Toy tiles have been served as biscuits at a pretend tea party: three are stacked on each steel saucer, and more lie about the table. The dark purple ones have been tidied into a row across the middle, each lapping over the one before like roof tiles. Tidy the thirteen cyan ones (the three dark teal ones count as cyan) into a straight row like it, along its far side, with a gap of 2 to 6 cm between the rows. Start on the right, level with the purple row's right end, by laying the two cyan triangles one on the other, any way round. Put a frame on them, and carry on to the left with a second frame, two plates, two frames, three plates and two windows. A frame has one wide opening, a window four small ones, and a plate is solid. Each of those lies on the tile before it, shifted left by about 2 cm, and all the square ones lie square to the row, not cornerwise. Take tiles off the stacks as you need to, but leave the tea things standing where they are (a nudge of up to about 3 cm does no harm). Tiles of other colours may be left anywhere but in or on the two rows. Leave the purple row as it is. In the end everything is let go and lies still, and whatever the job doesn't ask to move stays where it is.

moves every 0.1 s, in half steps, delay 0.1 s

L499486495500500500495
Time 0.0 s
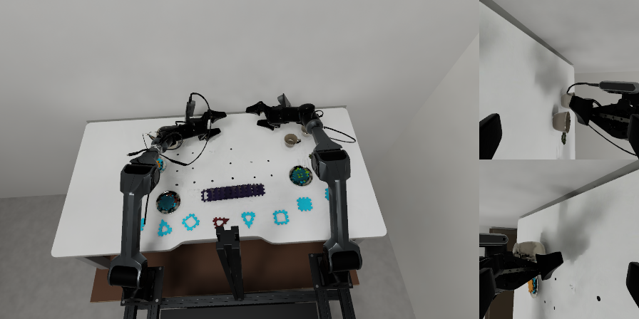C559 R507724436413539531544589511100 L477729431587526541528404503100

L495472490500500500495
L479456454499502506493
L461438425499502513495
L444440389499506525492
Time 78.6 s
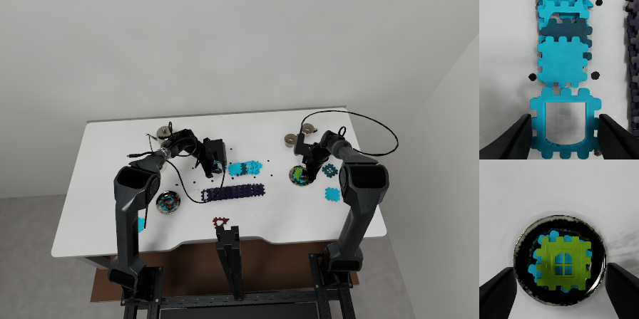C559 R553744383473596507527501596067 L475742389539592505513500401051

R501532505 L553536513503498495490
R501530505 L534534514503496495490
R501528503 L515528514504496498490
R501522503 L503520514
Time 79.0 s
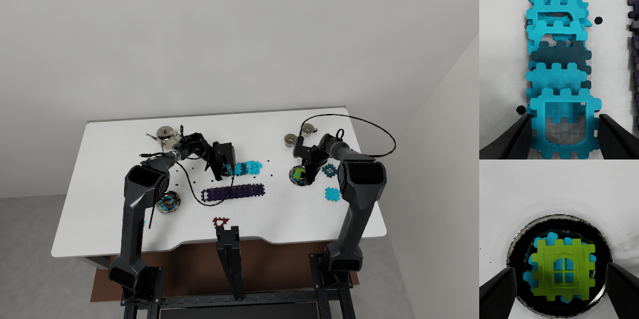C559 R553749383473596506528501596067 L482749389541591503513498401051

R501518503 L500514512
R502514504 L501510510
R502510504 L499508509
R501506503 L500504507503498499517
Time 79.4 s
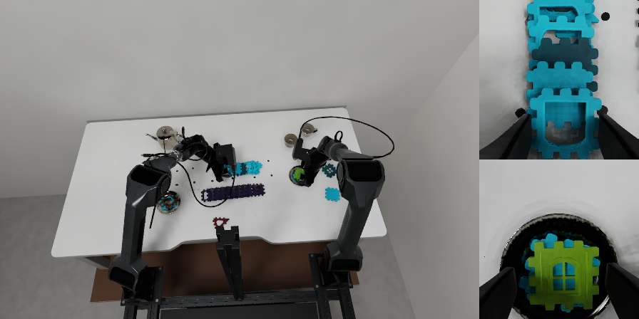C559 R553752383473596507528501596067 L482751389541591504513499401051

L499502506503498499517
L499502506503498499511
L499502506
L497502505
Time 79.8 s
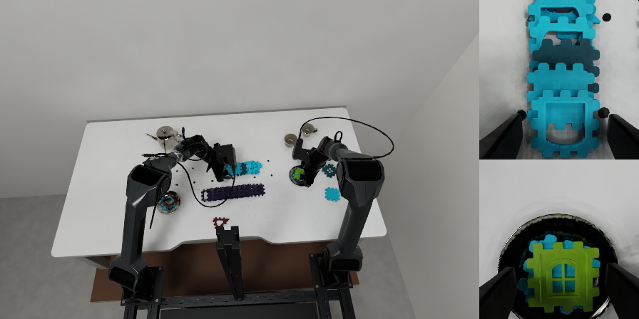C559 R553752383473596507528501596067 L483752390542591505513499401067

L497502505
L496502502
hold
L497490498
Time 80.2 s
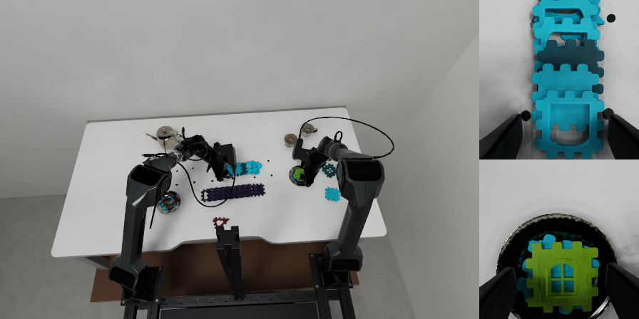C559 R553752383473596507528501596067 L483752390542591506514500401067

L497478498
L479452488
L460428478501498503500
L419426453499490506500
L384438437498484511500
L363458424496478514500
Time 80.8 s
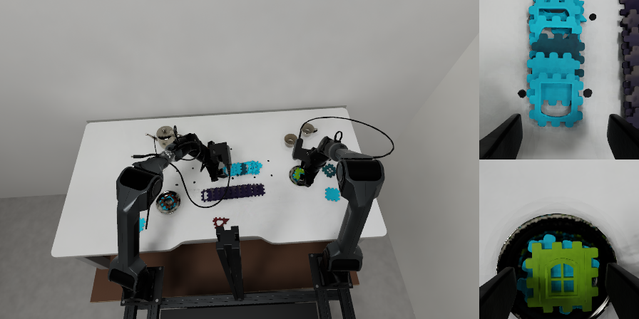C559 R553752383473596507528501596067 L476743385541591506516500401067

L359470424497474517500
L358480426499472518500
L358486426499472518500
L356492425498472515500
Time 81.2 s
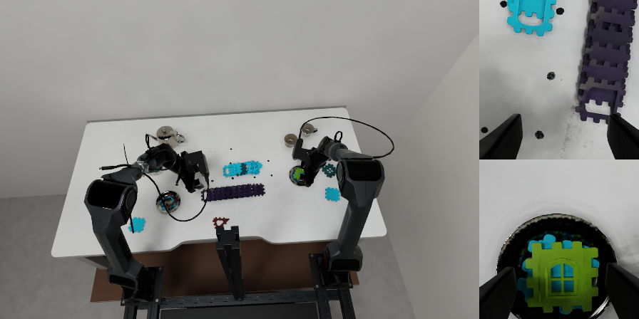C559 R553752383473596507528501596067 L453738371532594508530498405067

L356498425496474514500
L374508433497480512500
L393516442500488512500
L432524466502494508500
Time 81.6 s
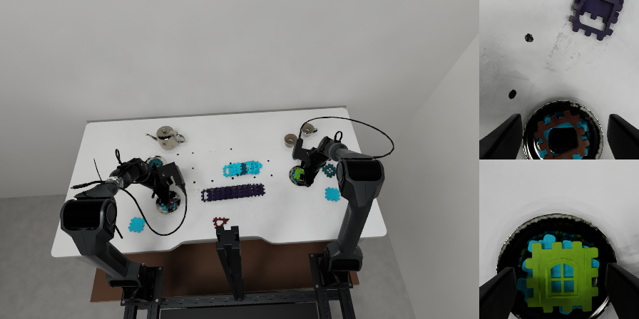C559 R553752383473596507528501596067 L431738358525596509545497411067

L465528484501500505500
L486516496
L496508500
L498504499
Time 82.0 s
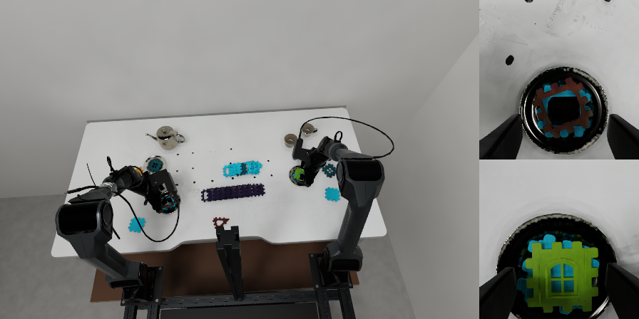C559 R553752383473596507528501596067 L425741355522597511546500411067

L499504497
L499504497
L499504497
hold
hold
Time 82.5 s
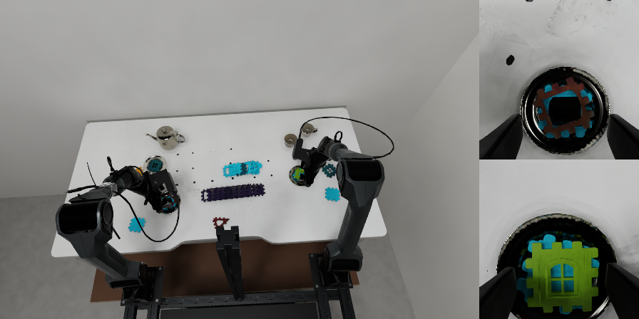C559 R553752383473596507528501596067 L425742355522597511546500411067

hold
hold
R500500500500500500477 L502508501500474500500
R500500500500500500477 L503514502500450500500
R500500500500500500488 L503524507501438498500
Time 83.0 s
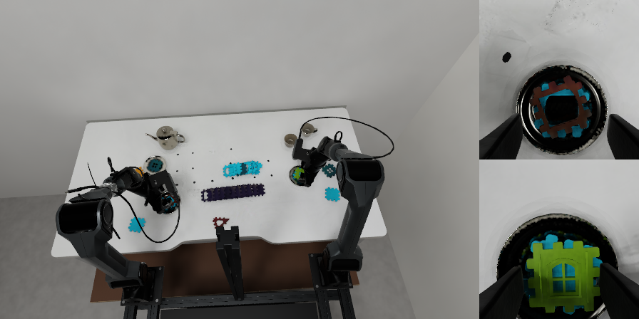C559 R553752383473596507528501596054 L425743354521597511551498414067

R500500500500500500493 L505526510503440499500
R500500500500500500493 L504524512504460500500
R500500500500500500493 L505524508503478499500
R500486500 L504520505501492498500
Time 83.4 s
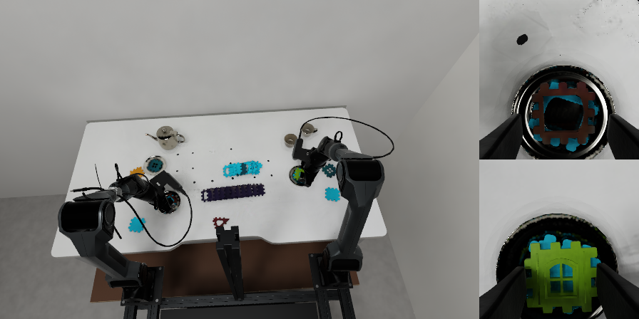C559 R553752383473596507528501596052 L426748354517597517574499432067

R500470500 L505516503
R500458500 L503512502
R502446501 L502510504
R501454505 L502506501
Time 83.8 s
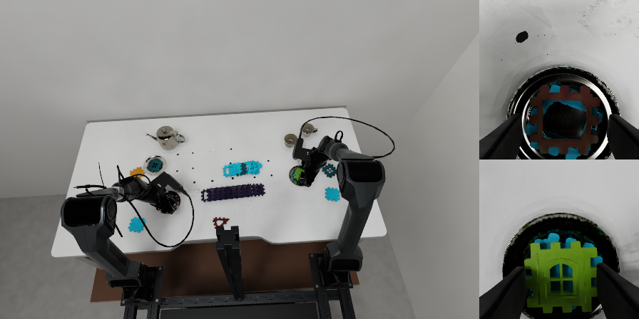C559 R553750382473596506529502596052 L426751355517597517575498434067

R500468507
R502478508
R502482508
R499482509
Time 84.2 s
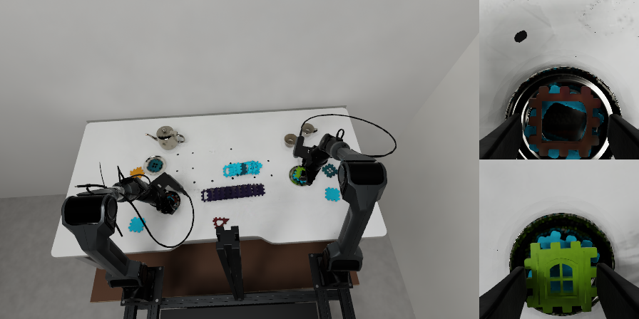C559 R553748382473596506528502596052 L426751355517597517575498434067

R501482510
R500484507
R500490504
R499496502
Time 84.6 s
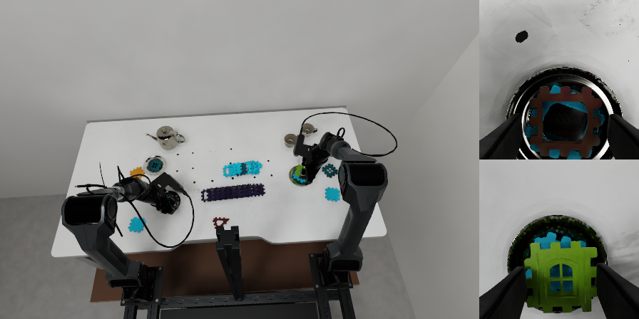C559 R553746383473596507529501596052 L426751355517597517575498434067

hold
hold
hold
R500494488 L502500501500500500477
R502488478497500501490 L502500501500500500477
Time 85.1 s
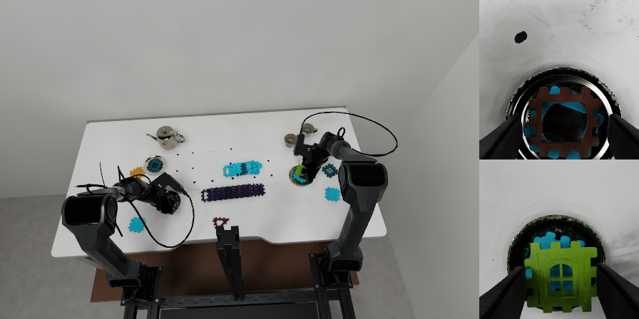C559 R553745383474596508529500596052 L426751355517597517575498434061

R503496437495502501490 L500500500500500500488
R507510399488502500504 L500502500500500500493
R509534377486502501500 L500502500500500500493
R510550380487502502490 L500500500500500500493
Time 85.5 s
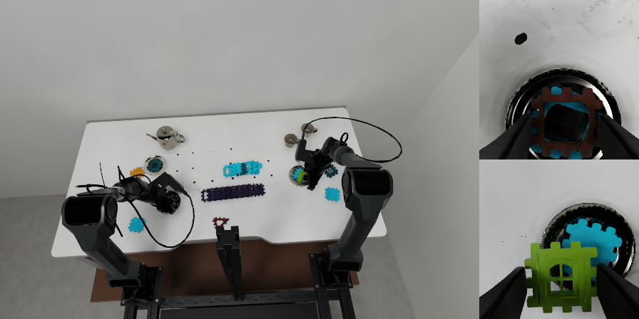C559 R554744373473596504529504596052 L426751355517597518575499434052

R508554414495502501490 L498486499
R505552445500502500504 L498470499
R505538477 L498458499
R503528490503502499490 L499448502
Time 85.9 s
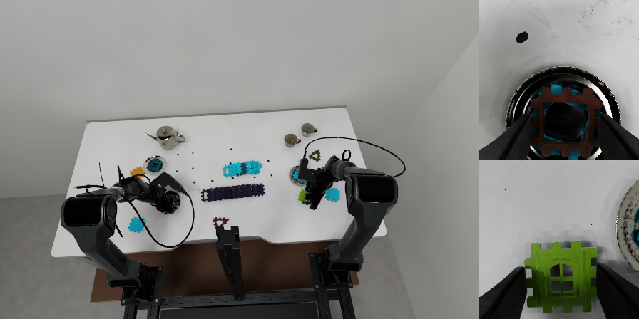C559 R555751359473596500529508595052 L426750354517597517575499434052

R503520495 L499458506
R501518491497502501504 L499472506
R502516489496502500518 L499482506
R502516489496500500517 L498486508
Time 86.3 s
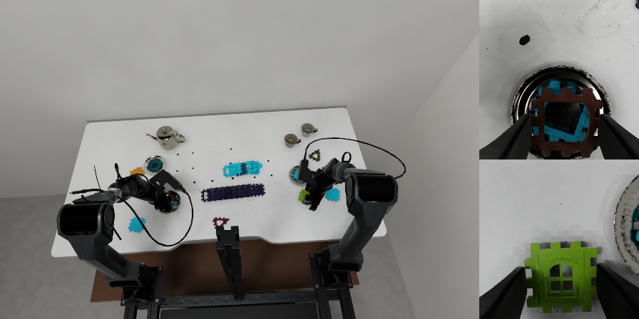C559 R555752359473596503530506595055 L426746354517597517575498434052

R502514489496500500510 L499486509
R502514489 L499486509
R501512491 L499488506
R501508494 L498492503
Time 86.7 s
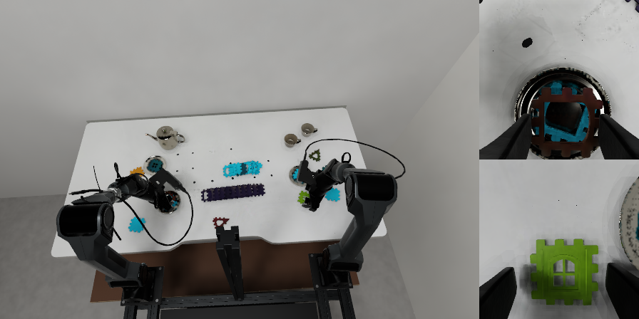C559 R555753358473596502530507595068 L426744355517597518575499434052

R501504498
hold
R500488500
R500476500
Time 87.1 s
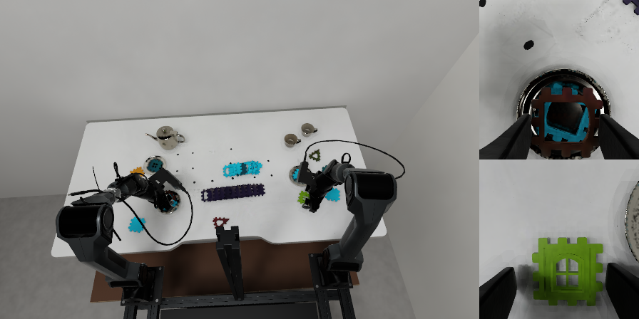C559 R555754358473596501530507595068 L426744355517597518575499434052

R499454521503508502500
R497434543506516506500
R497432582514534511500
R498436608520550517500
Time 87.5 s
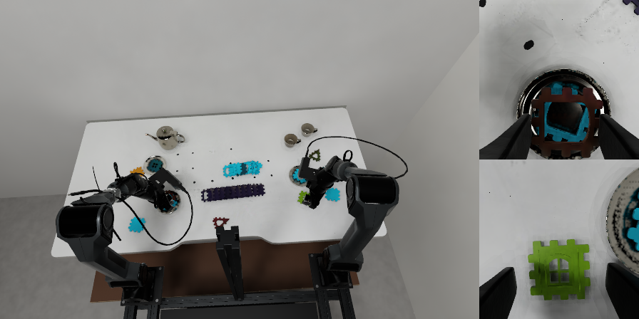C559 R555749362472596504535507593068 L426744355517597518575499434052

R498452611520550517500
R498464608519546514500
R499492574514530508500
R500512542507516504500
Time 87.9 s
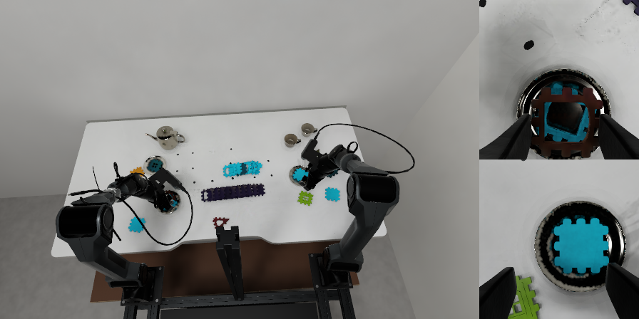C559 R555742378467592520557502582068 L426744355517597518575499434052

R499512521503506502500
R499502513
R499494509
R499494509
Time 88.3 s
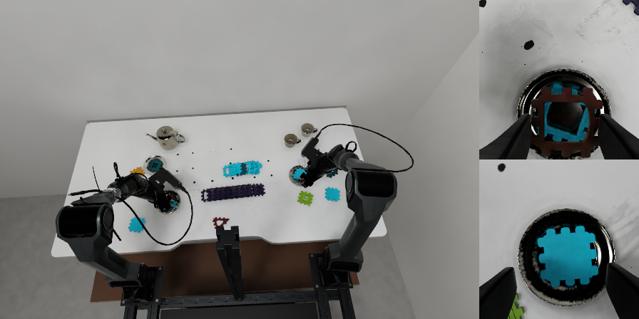C559 R555745380467592523561503579068 L426744355517597518575499434052

R499494509
R499494509
R500494507
R500494507
R499494506
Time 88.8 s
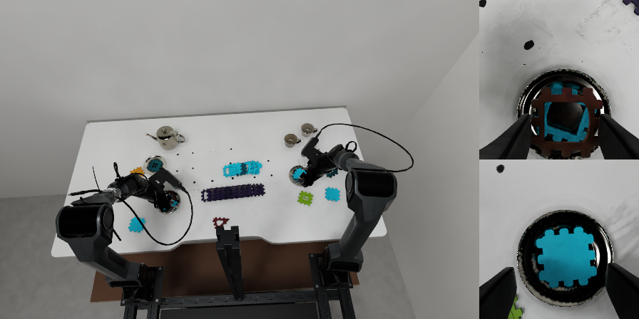C559 R555745381467591523561502579068 L426744355517597518575499434052

R500496504
hold
hold
hold
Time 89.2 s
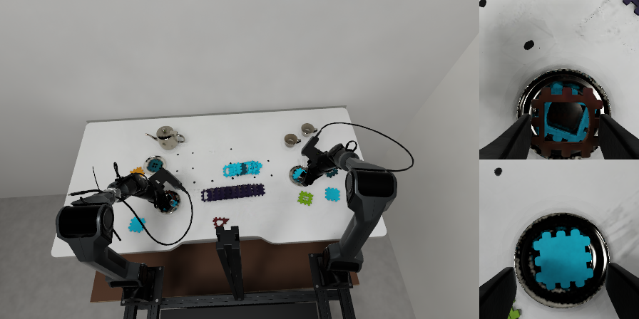C559 R555744382467591524561501579068 L426744355517597518575499434052

hold
R495506504500496500500 L491494504499496502490
R490512508500492500500 L479488508499494502490
R488522512500490500500 L444494522499478502490
R489532510500490500500 L413504532498466503490
R491534506500494500500 L396524540498458503490
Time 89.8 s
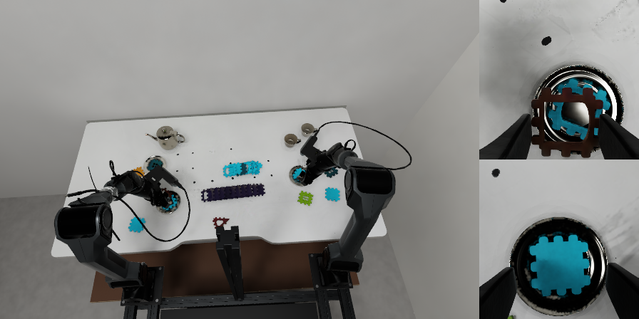C559 R554746383466591523558501581068 L421742358515597519579500439052

R496534502 L391546537496456502490
R497530501 L417556529496468502490
R497528498 L440556522499480502490
R497526493 L470544515500490500490
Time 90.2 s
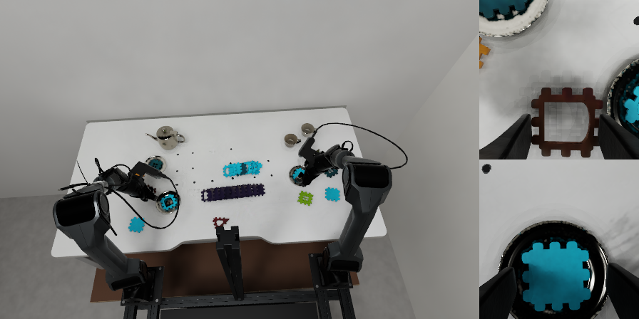C559 R553750385466591524557500582068 L405748362509598520590500457052

R498524492 L488534509
R497518489 L495520504
R498514487 L496514502
R498512487 L496510502500498500517
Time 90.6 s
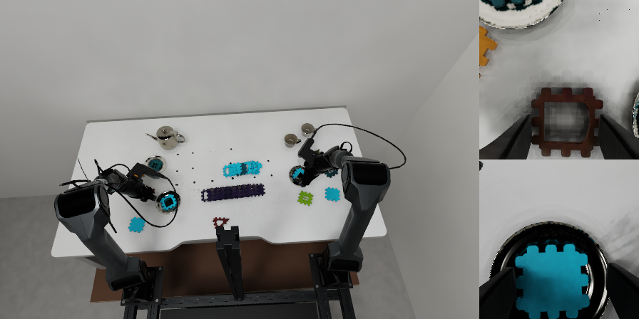C559 R553752386466591525557499582068 L403752364509598520591500459052

R498510487 L497510501500498500517
R498512487 L499510502500498500510
R498512487 L499510502
R498510487 L498508499
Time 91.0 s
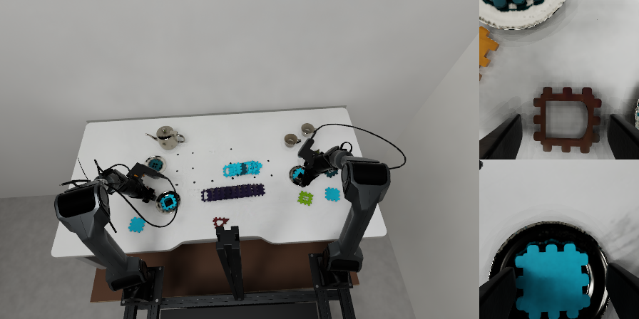C559 R553752385466591525557499582068 L403752364509598520591500459067

R499508490 L500504500
R499508490 L501502498
R499508490
R499508490 L501486498
R499506490 L501470498
R499506490 L525452485498518499500
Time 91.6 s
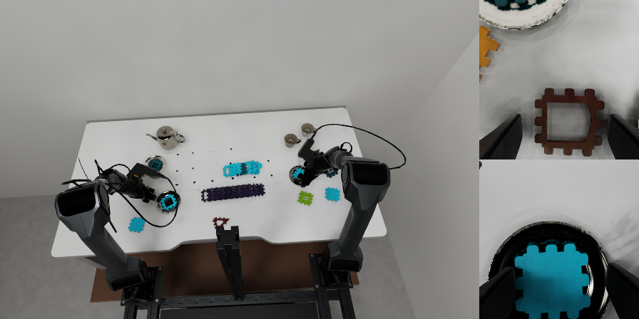C559 R553752386466591525558499582068 L403752364508597521592501460067

R501506491 L551436474500538500500
R501508491 L578440461500568500500
R499506490 L598452450501592498500
R499506490 L602470443498594499500
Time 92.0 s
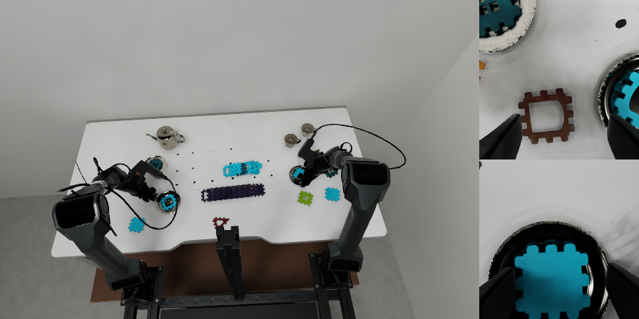C559 R553752386466591525558499582068 L409744362513597520581501441067

R501506491 L600480443498584496500
R501508491 L570498458498554496500
R499508490 L542514474499530497500
R501506491 L521514485498512499500
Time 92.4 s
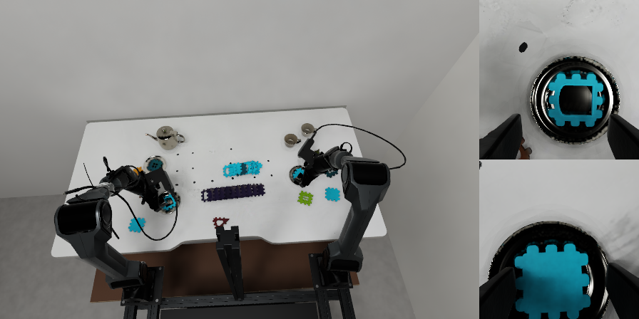C559 R553752386466591525558499582068 L422742356521597512550500413067

R501506491 L511508490
R501506491 L507504492
R501506491 L505504491
R501508491 L505504491
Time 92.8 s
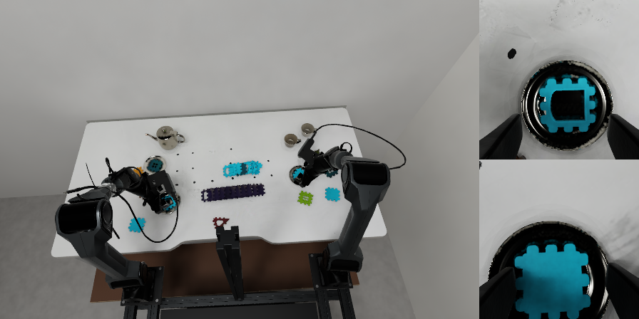C559 R553752386466591525558499582068 L424743355521597512547500412067

R501506491 L505504491
R501506491 L504502493
R499506490 L502502497
R499506490
R501506491
R501506491496500500477 L503508502500498500500
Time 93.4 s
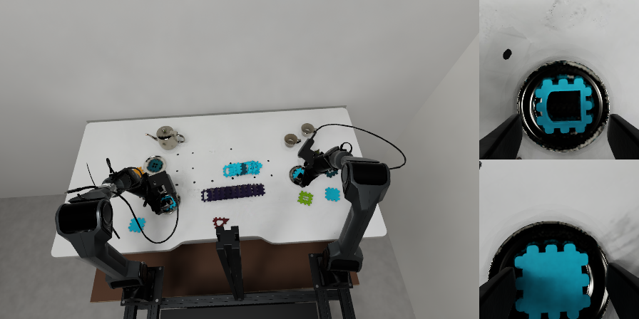C559 R553752386466591525558499582068 L424743354522597511547500411067

R501506491496500500477 L506514501500494500500
R498506492496500500488 L507524504500492500500
R498506492497498501493 L508530507501492498500
R500506493497498501493 L506532506501494498500
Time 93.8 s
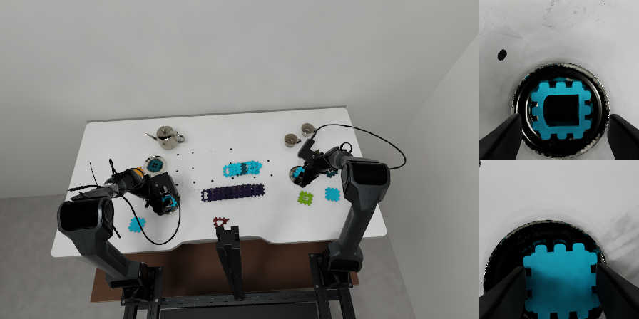C559 R553753385466591525558499582052 L425746354521597511548499412067

R500506493497498501494 L502530504
R498490492496498500504 L501526503
R498474492 L501522503
R498460492 L499518502
